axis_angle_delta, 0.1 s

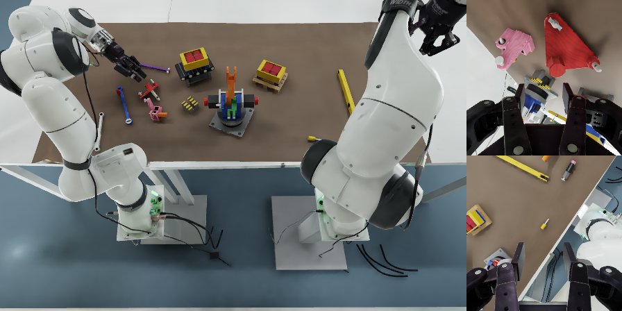R 245 -431 474, 13 1 -99, -87 -49 -12, 47. L 483 422 100, -44 -70 -56, 86 -14 -49, 48. Camera -294 6 982, 42 2 -91, 1 -100 -2

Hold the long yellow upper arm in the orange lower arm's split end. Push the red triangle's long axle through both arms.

right position: 0.0 -0.1 0.1; rotation: 0.77 -0.63 0.10 0.4; gripper: 4.7
left position: 0.1 -0.1 -0.1; rotation: -0.81 0.56 -0.19 0.4; gripper: 4.8
